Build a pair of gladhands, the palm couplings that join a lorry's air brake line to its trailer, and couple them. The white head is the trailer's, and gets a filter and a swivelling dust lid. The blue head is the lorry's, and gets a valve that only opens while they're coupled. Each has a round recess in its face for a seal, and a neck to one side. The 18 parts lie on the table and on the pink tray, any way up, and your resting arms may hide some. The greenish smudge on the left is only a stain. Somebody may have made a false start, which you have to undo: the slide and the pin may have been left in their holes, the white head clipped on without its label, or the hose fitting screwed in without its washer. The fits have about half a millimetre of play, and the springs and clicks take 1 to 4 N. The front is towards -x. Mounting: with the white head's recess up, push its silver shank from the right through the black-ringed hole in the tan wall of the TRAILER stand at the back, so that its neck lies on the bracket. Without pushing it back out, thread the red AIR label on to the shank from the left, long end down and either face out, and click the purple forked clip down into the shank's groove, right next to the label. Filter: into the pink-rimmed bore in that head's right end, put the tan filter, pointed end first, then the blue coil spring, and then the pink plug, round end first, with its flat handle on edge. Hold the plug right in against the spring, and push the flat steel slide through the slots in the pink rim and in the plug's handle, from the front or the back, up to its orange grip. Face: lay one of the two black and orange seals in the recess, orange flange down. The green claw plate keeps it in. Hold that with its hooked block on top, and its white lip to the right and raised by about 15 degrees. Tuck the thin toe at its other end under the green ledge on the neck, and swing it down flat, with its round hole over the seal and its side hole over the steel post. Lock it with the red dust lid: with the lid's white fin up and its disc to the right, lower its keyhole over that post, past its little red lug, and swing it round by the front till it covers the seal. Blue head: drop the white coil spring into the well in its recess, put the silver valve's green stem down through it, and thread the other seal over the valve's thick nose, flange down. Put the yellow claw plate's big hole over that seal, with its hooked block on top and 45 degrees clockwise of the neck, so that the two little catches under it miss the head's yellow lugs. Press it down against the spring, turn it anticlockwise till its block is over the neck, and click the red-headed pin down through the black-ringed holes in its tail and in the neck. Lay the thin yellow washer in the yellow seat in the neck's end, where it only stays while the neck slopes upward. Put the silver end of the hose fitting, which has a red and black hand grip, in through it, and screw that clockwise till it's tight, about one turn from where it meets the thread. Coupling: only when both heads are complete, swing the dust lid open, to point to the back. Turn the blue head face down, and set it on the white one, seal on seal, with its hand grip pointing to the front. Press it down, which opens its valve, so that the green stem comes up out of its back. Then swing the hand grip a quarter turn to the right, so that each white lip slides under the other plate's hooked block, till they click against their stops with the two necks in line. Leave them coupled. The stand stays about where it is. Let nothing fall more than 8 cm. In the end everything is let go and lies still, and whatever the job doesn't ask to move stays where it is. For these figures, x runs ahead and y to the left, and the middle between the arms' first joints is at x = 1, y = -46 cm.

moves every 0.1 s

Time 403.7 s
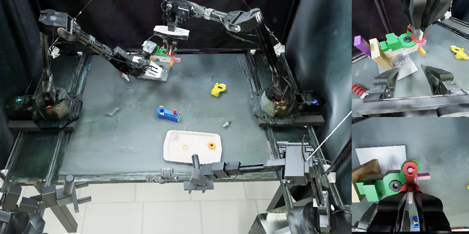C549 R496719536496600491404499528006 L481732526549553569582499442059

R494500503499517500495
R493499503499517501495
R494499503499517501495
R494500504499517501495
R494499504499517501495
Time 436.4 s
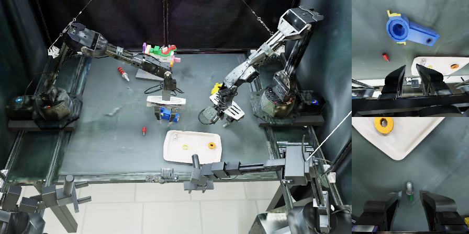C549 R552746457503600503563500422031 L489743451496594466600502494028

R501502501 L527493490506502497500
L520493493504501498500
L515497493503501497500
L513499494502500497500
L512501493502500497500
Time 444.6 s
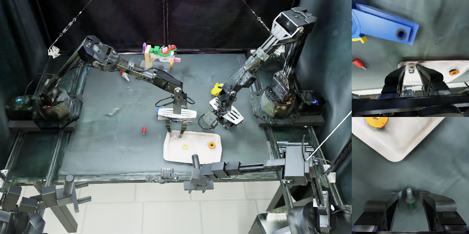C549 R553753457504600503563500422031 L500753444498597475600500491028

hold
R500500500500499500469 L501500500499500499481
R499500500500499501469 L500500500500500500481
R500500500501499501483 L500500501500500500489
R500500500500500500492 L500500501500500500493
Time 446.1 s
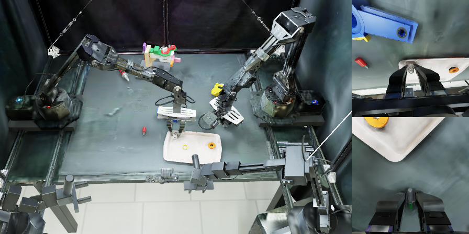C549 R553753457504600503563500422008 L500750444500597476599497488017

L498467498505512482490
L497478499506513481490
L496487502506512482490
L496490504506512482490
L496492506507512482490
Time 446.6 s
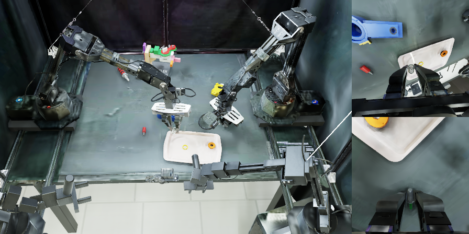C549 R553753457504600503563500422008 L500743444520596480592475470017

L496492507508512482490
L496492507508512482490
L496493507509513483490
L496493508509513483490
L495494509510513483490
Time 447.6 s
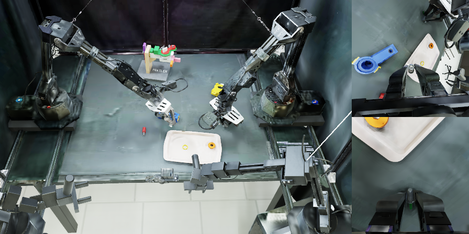C549 R553753457503600503563500422008 L497740452561578487549450429017

L494496513512511483490
L493497515512511484490
L494496516513511484490
L493497516513510484490
L492497516512509484490
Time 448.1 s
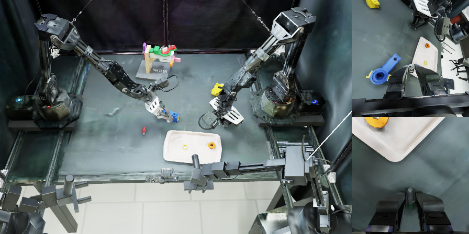C549 R553753457503600503563500422008 L496738457577563488522456413017

L491497516512508484490
L490497516513509484490
L489498516513508485490
L488498516514508485490
L487499516514508485490
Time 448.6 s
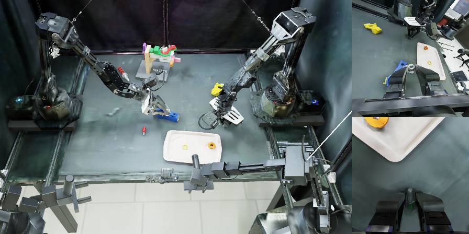C549 R553753457503600503563500422008 L493735463589544487500472404017

L485502517514507485490
L484505517513506487490
L485505515511504489490
L486506513509503491490
L489510510506502494490
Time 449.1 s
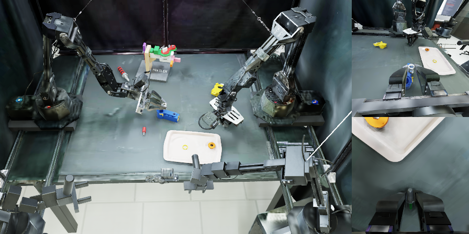C549 R553753457503600503563500422008 L490734469595528486488491401017

L491513507504501497490
L492514507
L492514506502500500490
L492514506503500499490
L492513506
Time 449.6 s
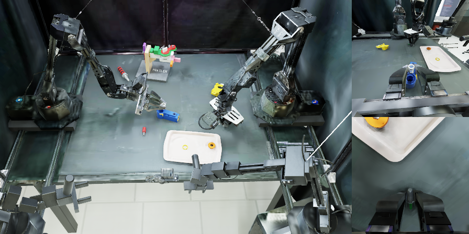C549 R553753457503600503563500422008 L489736472596523486487496401017

L493511504
L493509503
L493508501
L493508501
L494508501
L494508501
L494507501
L494507501
L494507501
L494507501
L494507501
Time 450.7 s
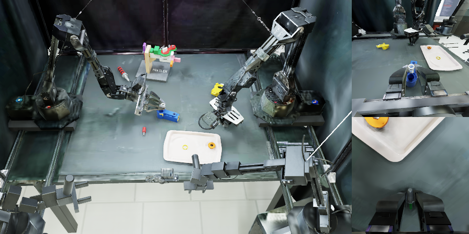C549 R553753457503600503563500422008 L488738472596523486487497401017

L495506501
L497504502
L497503501
L498503501
L498503501
L498503501
L498502501
L498502501
L498502501
L498502501
L498502501
L498502501
L498502501
L498502501
L498501501
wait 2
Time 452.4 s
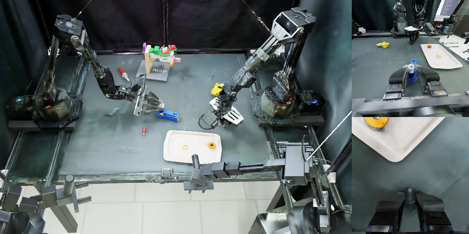C549 R553753457503600503563500422008 L487739473596524487487497401017

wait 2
L498503500500499502490
L497505501500498504490
L498504500500499504490
hold
L501497499
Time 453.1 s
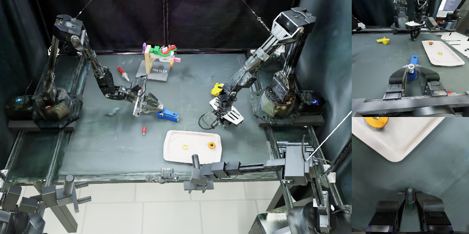C549 R553753457503600503563500422008 L486742473595529488489496401017

L501495499
L501495498
L502494498
L501495498
L501495499
L501495499
L502494499
L501495498
L501495498
L501495498
L501495498
L501495498
L502495499
L501498498
L501498498
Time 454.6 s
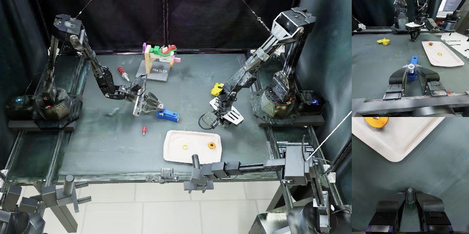C549 R553753457503600503563500422008 L486741473595529488489496401017

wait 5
L500499499499500499490
hold
hold
hold
hold
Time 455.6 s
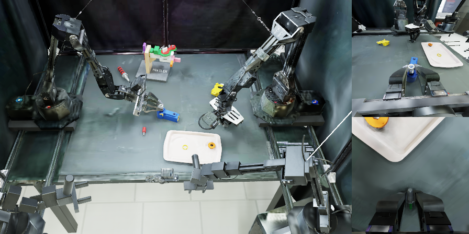C549 R553753457503600503563500422008 L486740473595527488488496401017

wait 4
L500503500
L499506499499499501490
L499505499
L499503499
hold
hold
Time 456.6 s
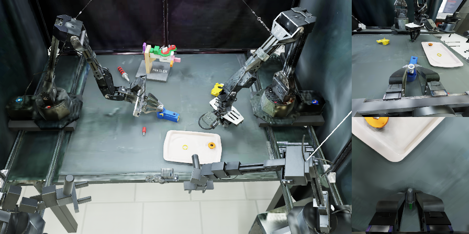C549 R553753457503600503563500422008 L486741473595528488489495401017

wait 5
L500502501
L501502501
L500503500
L501503501
L501503501
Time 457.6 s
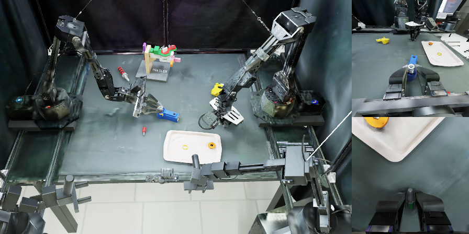C549 R553753457503600503563500422008 L486742472595528488489495401017

L501504501
L501503501
L501504501
L501503502
L502502501
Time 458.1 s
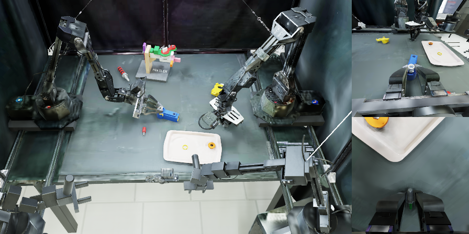C549 R553753457503600503563500422008 L486743472595527488490494401017

L501502501
L502502501
L502502502
L502502502
L502501502
L501502501
L502502501
L502502502
L502502502
L501502501
L501502501
L501502501
L501502501
L501501502
hold
L501502501
L501501501
L501500501
L501500502501500500514
L501500502501500500513
L501500501501500500510
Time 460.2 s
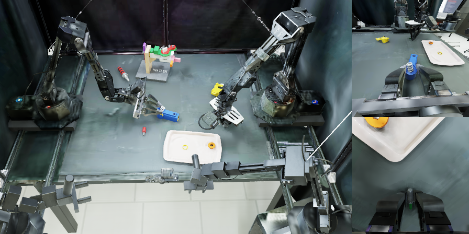C549 R553753457503600503563500422008 L485744472595528488490494401028

L502499501
L502499501
L502499501
L502498501
L502498501
L502498501
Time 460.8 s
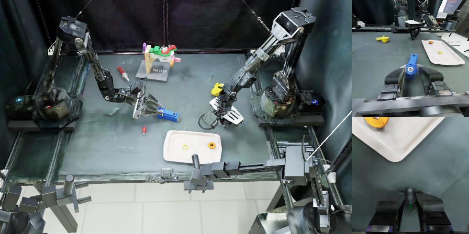C549 R553753457503600503563500422008 L485744472595528488489495401029

L502498501
L502498501
L502498501
L502498501
L502498501
L502498501
L502498501
L502498501
L502498501
L501498501
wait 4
L501499501
hold
hold
R500493500 L500491500
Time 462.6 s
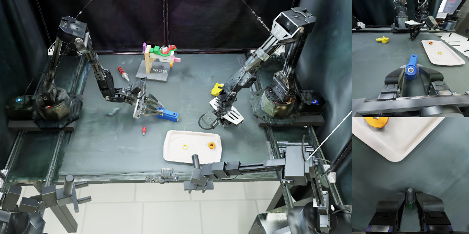C549 R553753457504600503563500422008 L486743473595528488489495401029

R500487501500500501493 L500484500
R492482507500500510493 L500480500
R485481512501500518493 L498481500499501501500
R478489514500501522493 L492491501501505507500
R473496513499500523493 L486499505503509513500
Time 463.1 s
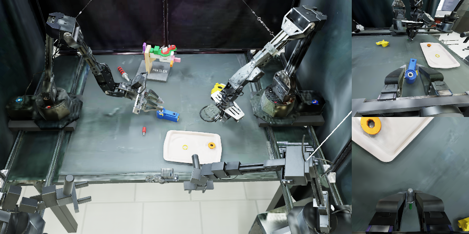C549 R548748461485599504561513422008 L486737473594532485485496401029

R468497509496500523493 L482511507505512516500
R466495506495500523493 L481518508506513516500
R463492502493499523493 L483521507506514516500
R462490498492498523493 L484520507506514516500
R461488495489498522493 L485519507507514515500
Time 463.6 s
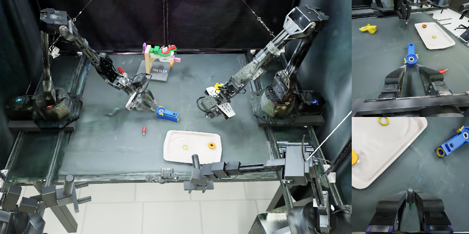C549 R532745462451587496555526421008 L478746476578555471467497406029

R461487493489496520493 L485520508507514515500
R474491496492497512493 L491512505505510510500
R473489495491498512493 L496506503503505505500
R466486492489497514493 L499502500
R470487494490498511493
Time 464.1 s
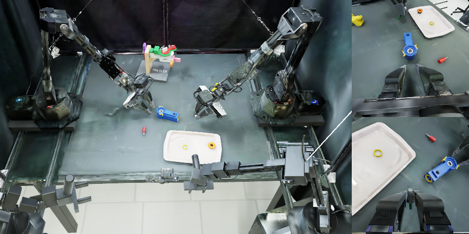C549 R520741460435574481553526420008 L475749477568565466456498410029

R467485495489497511493
R462483494487496512493
R468485496489497511493
R467484499488496511493
R462482500485495511493
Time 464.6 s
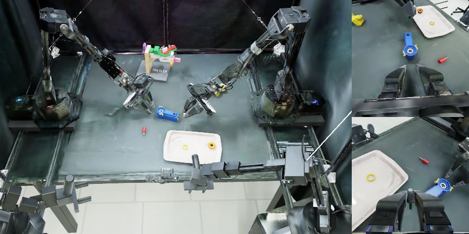C549 R507736458427559466555520419008 L475749477568565466457498410029

R468485502488496509493
R467486507487496508493
R464486509484494509493
R470488511487496508493
R474490517488496507493
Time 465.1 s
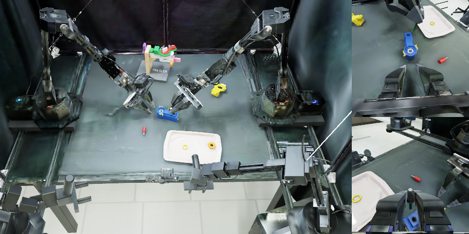C549 R494733461424543450559510420008 L475749477568565466457498410029

R475492517489496506493
R476493519489496505493
R481493518491497505493
R485495514493498504493
R489499511495498503493
